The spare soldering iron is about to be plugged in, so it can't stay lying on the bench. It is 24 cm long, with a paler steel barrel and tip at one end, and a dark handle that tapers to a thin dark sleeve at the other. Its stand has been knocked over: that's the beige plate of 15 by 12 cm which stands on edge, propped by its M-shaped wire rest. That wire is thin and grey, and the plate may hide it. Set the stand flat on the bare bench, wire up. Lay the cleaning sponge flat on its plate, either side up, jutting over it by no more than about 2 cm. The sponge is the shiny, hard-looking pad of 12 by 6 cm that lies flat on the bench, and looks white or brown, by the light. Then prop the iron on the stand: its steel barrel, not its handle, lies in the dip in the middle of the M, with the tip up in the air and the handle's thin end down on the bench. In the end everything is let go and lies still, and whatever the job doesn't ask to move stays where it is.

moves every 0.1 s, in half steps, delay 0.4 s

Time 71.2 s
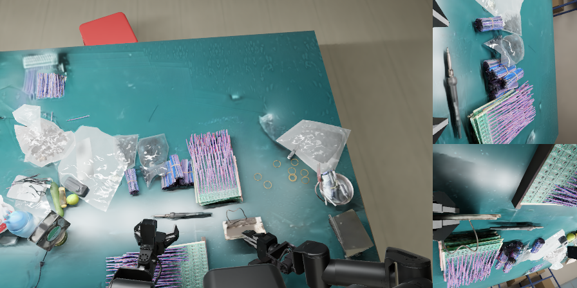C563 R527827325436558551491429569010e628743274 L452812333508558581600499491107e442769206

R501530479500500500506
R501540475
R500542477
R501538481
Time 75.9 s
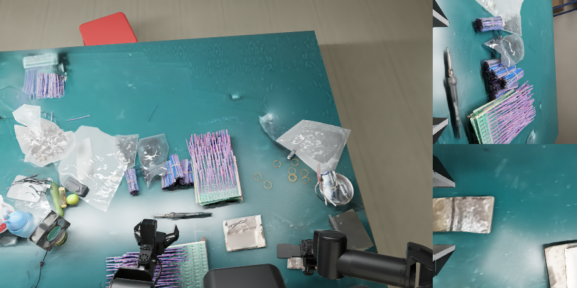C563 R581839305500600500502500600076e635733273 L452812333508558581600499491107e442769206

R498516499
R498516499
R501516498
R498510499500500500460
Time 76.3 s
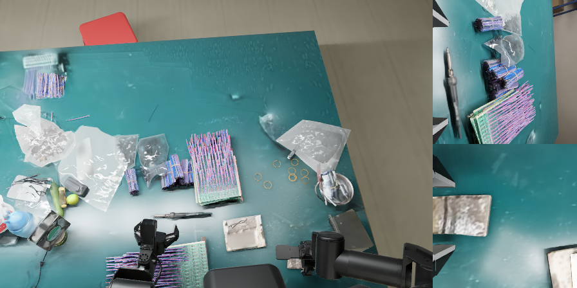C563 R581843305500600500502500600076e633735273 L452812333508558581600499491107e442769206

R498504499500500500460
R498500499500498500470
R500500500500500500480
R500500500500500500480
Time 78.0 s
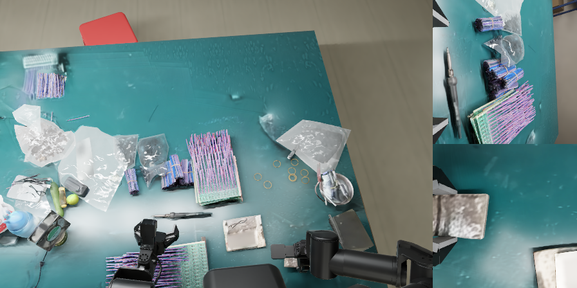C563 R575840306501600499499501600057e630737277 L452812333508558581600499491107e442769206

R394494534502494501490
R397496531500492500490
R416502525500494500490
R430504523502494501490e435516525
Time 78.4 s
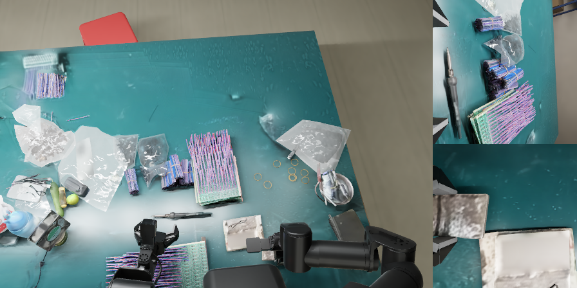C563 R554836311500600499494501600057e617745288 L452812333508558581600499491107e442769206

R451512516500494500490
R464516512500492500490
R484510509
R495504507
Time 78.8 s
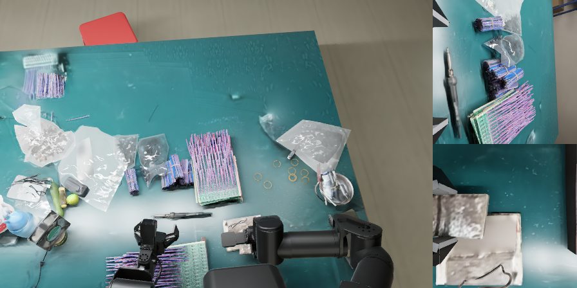C563 R535835317500600500489500599057e601750298 L452812333508558581600499491107e442769206

R501500504
hold
hold
R498508506
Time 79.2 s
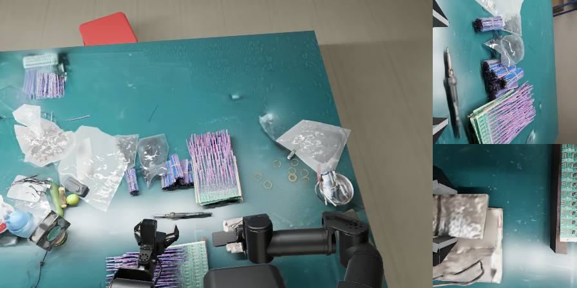C563 R529838318500600499485501599057e595752300 L452812333508558581600499491107e442769206

R497516508
R499518508
R500516506
R499510504
R499510502
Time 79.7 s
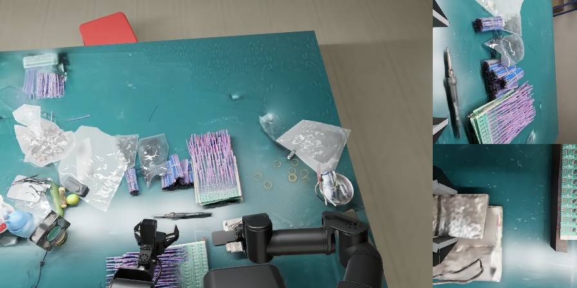C563 R528839320500600500485500599057e595752300 L452812333508558581600499491107e442769206

R499512502
R499516502
R499512502
R500506500500500500514
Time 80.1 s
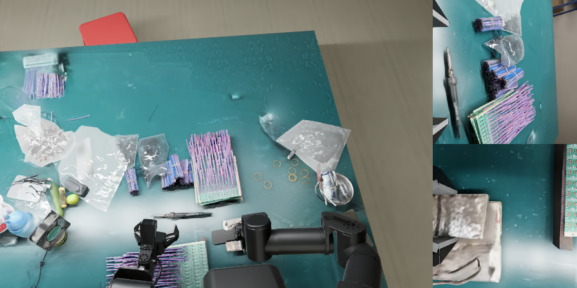C563 R528841320500600500485500599057e594752300 L452812333508558581600499491107e442769206

R500502500500500500510
R501500498500500500508
hold
hold
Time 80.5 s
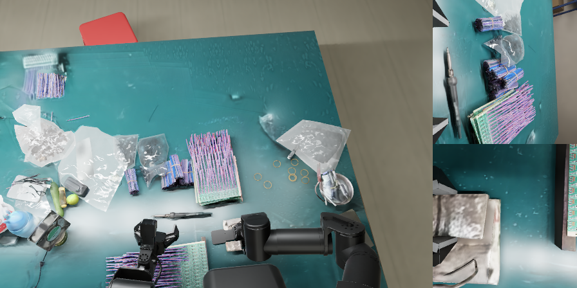C563 R528843321500600500485500599058e593753299 L452812333508558581600499491107e442769206

hold
hold
hold
hold
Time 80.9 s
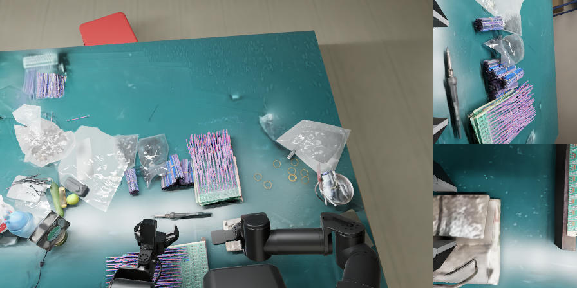C563 R528843321500600500485500599066e594753300 L452812333508558581600499491107e441769206

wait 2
R500476500 L502502501496512505500
R501450503 L505506504490524511500
R503420510 L507504511486536516500
R508404514 L511502517484542520500
R519396524 L513506522484546522490
R531398533 L517510523484548522490
R547420547 L519514528484548522476
R555442554 L523516532481548523481
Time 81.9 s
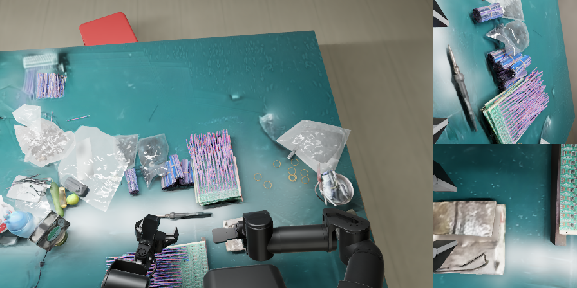C563 R530830321500600499485501599066e597747303 L454814333520567571594506468107e429768215

R572470560 L525520537481548523471
R579490563 L526520539483548524480
R577504558 L523526536483548524472
R565508549 L524526534484548522481
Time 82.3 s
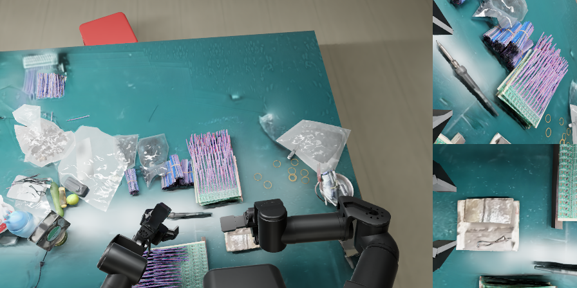C563 R536815327500600499485501599066e604737306 L458817336530578555579512440090e414764232

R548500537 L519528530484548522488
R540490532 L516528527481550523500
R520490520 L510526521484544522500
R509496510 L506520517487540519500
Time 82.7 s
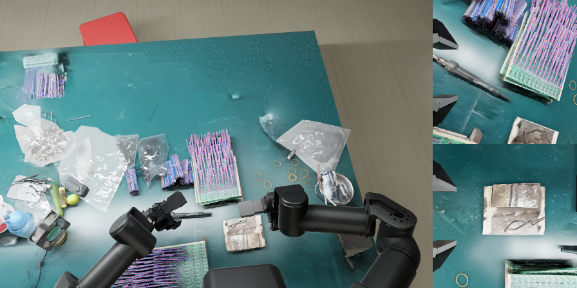C563 R550814338499600499484500599066e615729303 L464822342533589532552511415058e407758256

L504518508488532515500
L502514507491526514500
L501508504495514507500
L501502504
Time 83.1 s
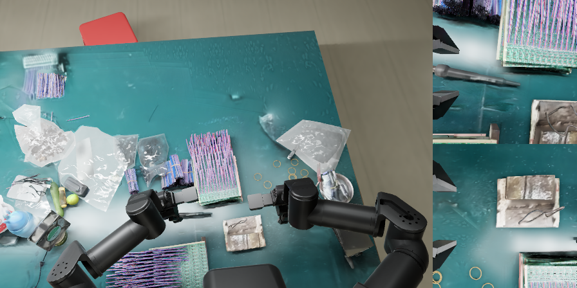C563 R556813342500600500485500599066e618726301 L467828346525596508517503401051e410752275

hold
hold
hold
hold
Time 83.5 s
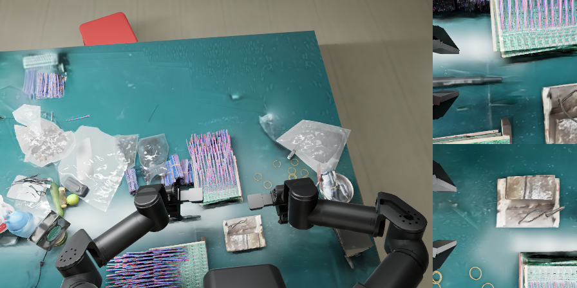C563 R557813342500600500485500599066e618726301 L467830347521598501505500400051e412750281

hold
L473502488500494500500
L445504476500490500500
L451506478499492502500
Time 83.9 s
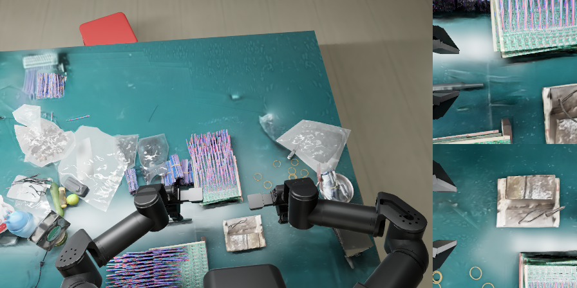C563 R557813342500600500485500599066e618726301 L467830347521598501505500400051e412750280

L456512475497496501500
L454516475
L448518474500496500500
L468524482
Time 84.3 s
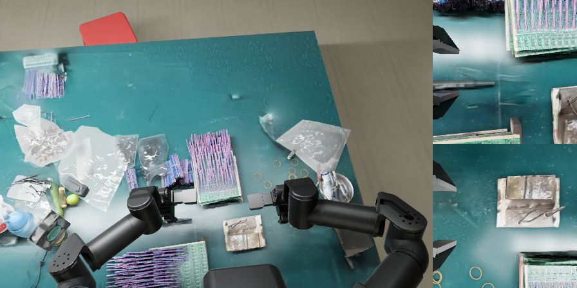C563 R557813342500600500485500599066e618726301 L459831344520598502510500400051e408748276

L484530486
L488532487
L491526490
L496516494
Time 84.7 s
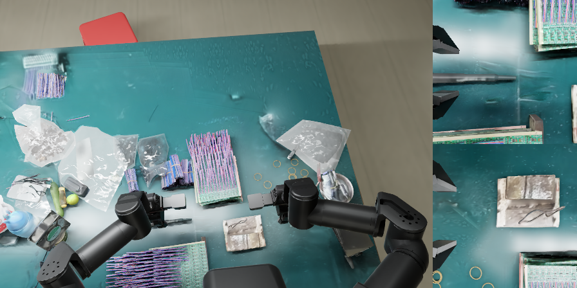C563 R557813342500600500485500599066e618726301 L452833341520598503511501401051e404747272

L499512496
L501514496
L501518496
L501518496
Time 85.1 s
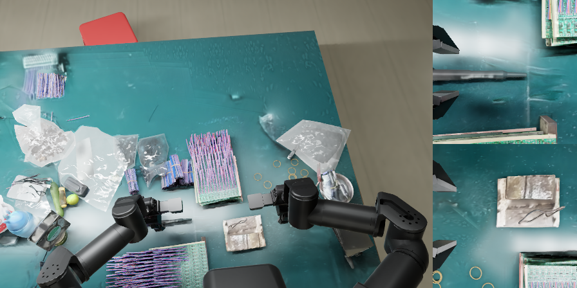C563 R557813342500600500485500599066e618726301 L449838339520598503511500401051e404748270

L500518494
L500514494
L502510494497500501460
L501504496498500499460
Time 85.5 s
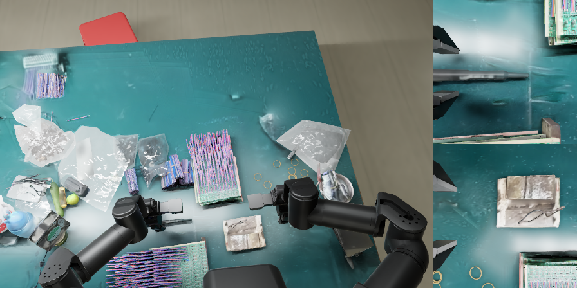C563 R557813342500600500485500599066e618726301 L450840340520598503511501401051e405749270

L501502498500500500466
L498500499500500500484
L498502499500500500487
L499502497500500500487
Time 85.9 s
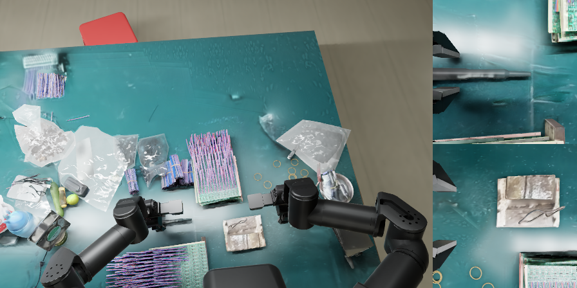C563 R557813342500600500485500599066e618726301 L450843339520598502511500401032e405750270

L501500498500500500487
L500500500
hold
hold
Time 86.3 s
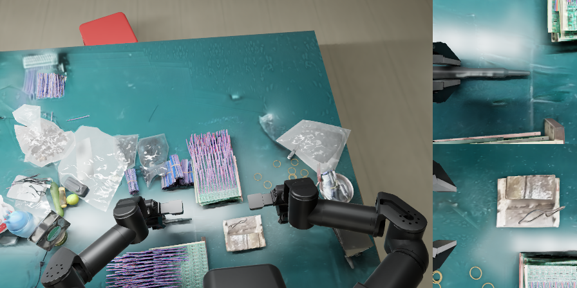C563 R557813342500600500485500599066e618726301 L450843339520598502511500401021e405750270

hold
L505482498501508503490
L508464496503516503490
L527448495504530506490
L543444492505542508490
L580444480508548507490
L596446471508550507490
L613454465506548507490
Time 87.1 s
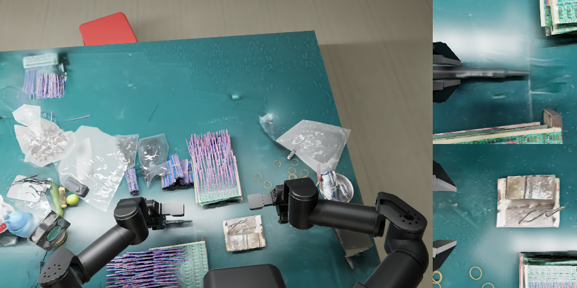C563 R557813342500600500485500599066e618726301 L451837337517599501500501400021e404748271

L617460466508544507490
L620470463506540507490
L623476462504538506490
L622482464506538507490
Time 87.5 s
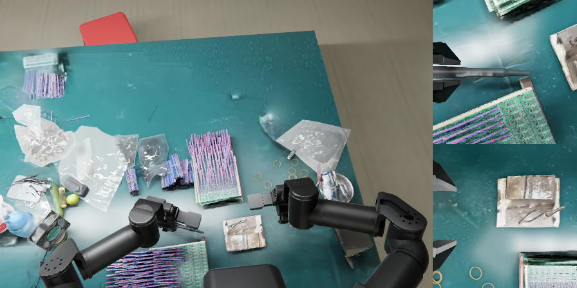C563 R557813342500600500485500599066e618726301 L465828333512599500470504405021e405747274

L620484463506540507490
L619492460506542507490
L617498464506544507490
L602506467505546508490
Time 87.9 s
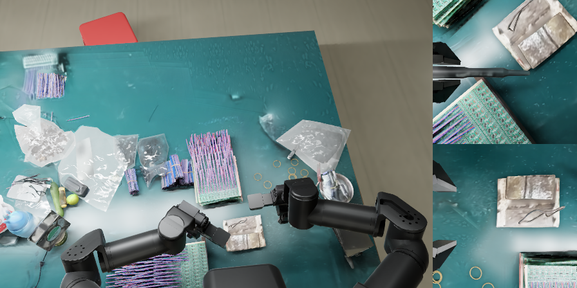C563 R557813342500600500485500599066e618726301 L489823326506600502445505417021e415750283

L589510473507546509490
L562518482507544509490
L545522489507542509490
L522522499505534508490
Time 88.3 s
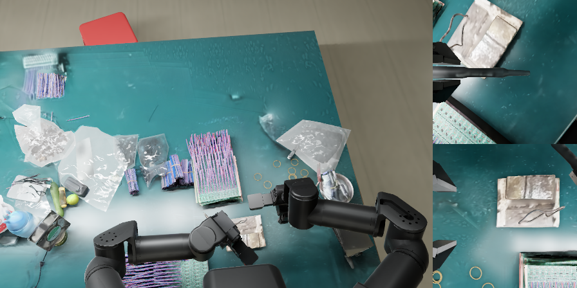C563 R557813342500600500485500599066e618726301 L512822318502600504422505437021e431754291

L513518500506530507490
L501510503503516503490
hold
L501498504
